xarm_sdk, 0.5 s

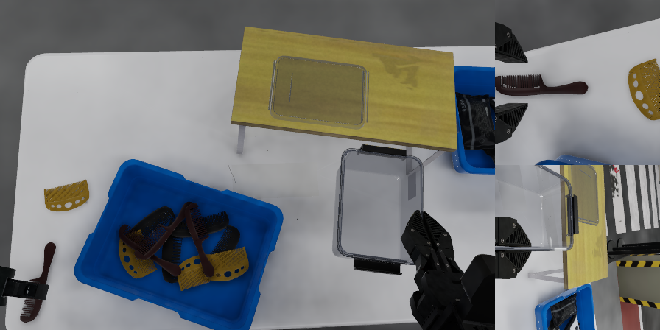R 432 -78 223, 82 -7 -57, -12 -99 -5, 4. L 340 575 49, 0 0 -100, -12 -99 0, 52. Camera 294 210 869, 33 -4 -94, 0 -100 4
right.set_servo_cartesian([431.8, -77.8, 223.1, -175.4, -55.2, -10.4])
right.set_gripper_position(33)
left.set_servo_cartesian([339.5, 574.7, 49.5, -180.0, -0.2, -6.9])
left.set_gripper_position(412)

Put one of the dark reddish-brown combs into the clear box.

right.set_servo_cartesian([416.1, -42.2, 167.5, -175.0, -55.0, -10.9])
right.set_gripper_position(0)
left.set_servo_cartesian([339.6, 574.6, 47.0, -180.0, -0.2, -6.9])
left.set_gripper_position(409)
